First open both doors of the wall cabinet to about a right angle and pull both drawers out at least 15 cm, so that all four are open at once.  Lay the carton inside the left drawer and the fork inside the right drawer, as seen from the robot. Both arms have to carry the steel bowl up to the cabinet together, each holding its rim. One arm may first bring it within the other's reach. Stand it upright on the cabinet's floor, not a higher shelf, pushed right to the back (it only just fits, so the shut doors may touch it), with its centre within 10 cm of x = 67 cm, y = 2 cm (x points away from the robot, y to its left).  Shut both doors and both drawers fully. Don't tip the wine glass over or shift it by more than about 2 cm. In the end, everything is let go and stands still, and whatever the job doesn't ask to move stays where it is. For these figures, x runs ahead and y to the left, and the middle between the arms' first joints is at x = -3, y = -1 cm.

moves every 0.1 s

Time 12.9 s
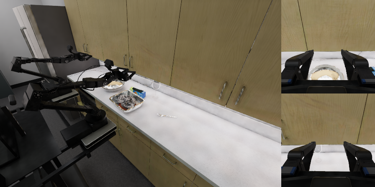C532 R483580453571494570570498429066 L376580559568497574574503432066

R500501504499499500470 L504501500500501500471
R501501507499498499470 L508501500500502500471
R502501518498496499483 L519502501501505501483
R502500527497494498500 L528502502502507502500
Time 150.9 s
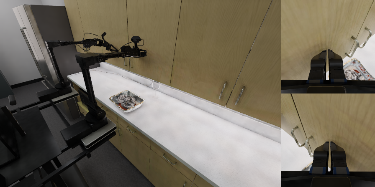C532 R492571521507528596600500493002 L444573566593535510512498401002

R498487498 L498487500502498498500
R494478492 L492479495502497498500
R489471487 L487471490502498498500
R485460481502501499540 L482460484502499498540
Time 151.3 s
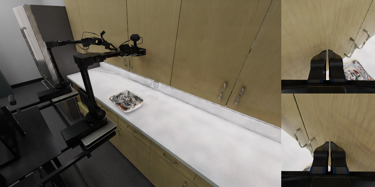C532 R490566519508528596600501491009 L442569565593535512514497401010

R483455479501500499540 L480454481502500499540
R483450478502500498540 L480449481503500499540
R483446478503500497530 L480445482504499498529
R485449479503500497518 L482449483504499498516
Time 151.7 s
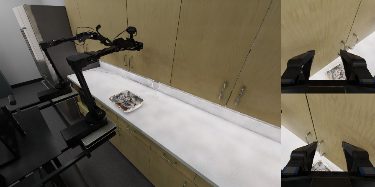C532 R484554512507529595600502492061 L435556559592536512514497401062

R487454481502501497507 L484453483504500497505
R492463486502501497500 L488463487503500498500
R495472489502501497500 L491471491503500498500
R497480494502501498500 L494479495503500498500
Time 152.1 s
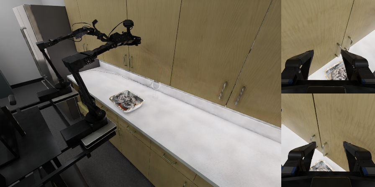C532 R481546508507529595600501492065 L432548556592536512514498401065

R499485496 L496483497503500497500
R499486498503501498500 L497485498502499497500
R500487498503501498500 L497487499502499498500
R499486498503501498500 L498487499502499498500
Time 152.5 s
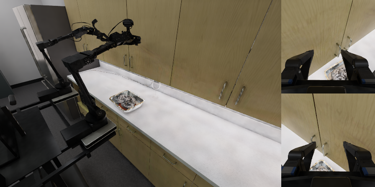C532 R481545508508529595600501492065 L431547555592536512513498401065

R499487498503501499500 L498486498502499497500
R500490498 L498491499
R500495499 L500494499
R500496500 L500497500
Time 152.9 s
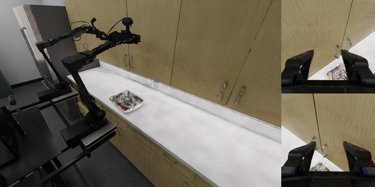C532 R480543507509527596600500491065 L431545555593534513514499401065

R501498500 L500498499
hold
hold
hold
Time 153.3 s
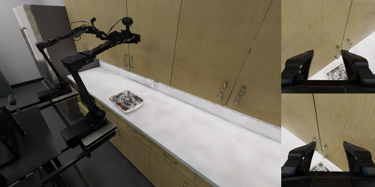C532 R480542507509527596600500491065 L431544555593534513514500401065

hold
hold
hold
hold
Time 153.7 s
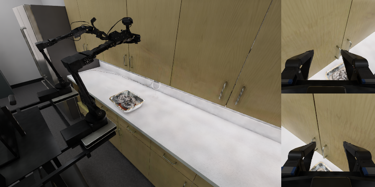C532 R480542507509527596600500491065 L431544555593534513514500401065

hold
hold
hold
hold
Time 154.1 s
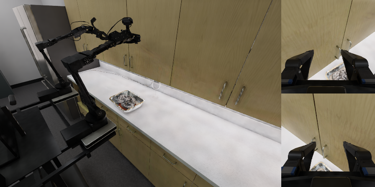C532 R480542507509527596600500491065 L431544555593534513514500401065

hold
hold
hold
hold
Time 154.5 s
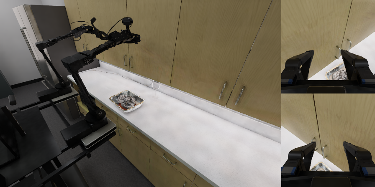C532 R480542507509527596600500491065 L431544555593534513514500401065

done
